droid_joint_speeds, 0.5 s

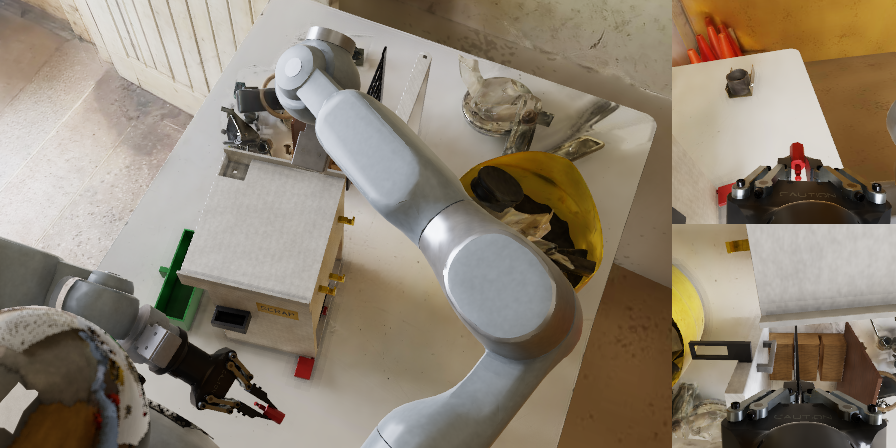R joints -125 -79 100 77 -8 30 -64, 606 51 218, 39 6 -92, -15 99 0, 4. L joints -5 -20 71 -141 -39 23 13, 207 -28 85, 7 -76 -64, -99 3 -14, 17. Camera 43 -229 1156, 40 22 -89, 47 -88 0

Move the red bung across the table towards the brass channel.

[-0.04, 0.02, 0.06, 0.00, -0.03, 0.01, -0.05, 1.00, 0.41, -0.35, -0.08, 0.31, -0.13, -0.31, -0.34, 1.00]
